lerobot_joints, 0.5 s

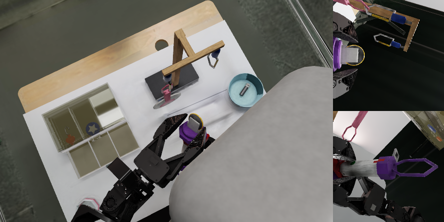R joints 18 -18 57 -63 105 62 -65, 175 -13 254, 64 66 39, -72 35 59, 30. L joints 20 51 -43 -121 35 -13 -17, 215 -36 328, 38 -92 -6, -86 -37 36, 53. Camera 157 65 1023, 16 -8 -98, -44 -90 0
{"right_j1.pos": 17.9, "right_j2.pos": -18.3, "right_j3.pos": 56.7, "right_j4.pos": -63.0, "right_j5.pos": 104.7, "right_j6.pos": 62.4, "right_j7.pos": -65.1, "right_grip.pos": 32, "left_j1.pos": 20.5, "left_j2.pos": 51.0, "left_j3.pos": -42.9, "left_j4.pos": -121.1, "left_j5.pos": 35.2, "left_j6.pos": -12.8, "left_j7.pos": -17.1, "left_grip.pos": 58}

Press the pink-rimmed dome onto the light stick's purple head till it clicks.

{"right_j1.pos": 17.9, "right_j2.pos": -18.3, "right_j3.pos": 56.7, "right_j4.pos": -63.0, "right_j5.pos": 104.7, "right_j6.pos": 62.4, "right_j7.pos": -65.1, "right_grip.pos": 0, "left_j1.pos": 27.0, "left_j2.pos": 59.6, "left_j3.pos": -39.9, "left_j4.pos": -120.1, "left_j5.pos": 36.8, "left_j6.pos": -21.5, "left_j7.pos": -17.9, "left_grip.pos": 84}
